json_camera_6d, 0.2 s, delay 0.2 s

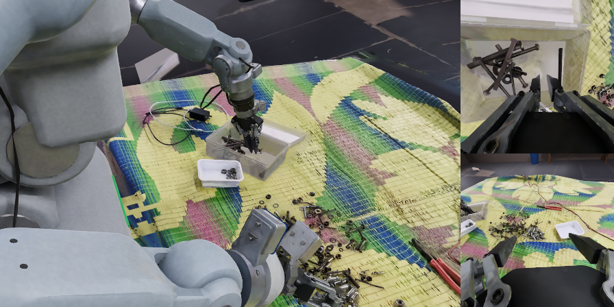R 144 190 717, 61 16 77, 65 46 -61, 101. L 68 -10 1296, 20 80 57, 82 18 -54, 14. Camera 809, 0 -81 -59
{"right": {"position": [0.144, 0.190, 0.717], "rotation": [0.452, -0.874, -0.177, 0.648, 0.458, -0.609], "gripper": 0.101}, "left": {"position": [0.068, -0.010, 1.296], "rotation": [0.535, -0.576, 0.618, 0.821, 0.181, -0.542], "gripper": 0.014}}

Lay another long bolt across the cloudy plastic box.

{"right": {"position": [0.144, 0.190, 0.717], "rotation": [0.452, -0.874, -0.177, 0.648, 0.458, -0.609], "gripper": 0.101}, "left": {"position": [0.032, -0.018, 1.303], "rotation": [0.550, -0.624, 0.555, 0.813, 0.247, -0.527], "gripper": 0.018}}
